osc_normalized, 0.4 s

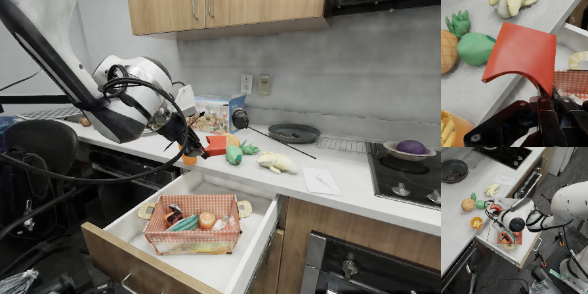R 552 138 298, 65 -19 -74, -53 -80 -26, 6. Camera 169 -334 556, 64 67 -36, 72 -69 -1

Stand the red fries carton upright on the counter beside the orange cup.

[0.215, 0.267, 0.186, 0.298, -0.103, -0.142, 1.00]
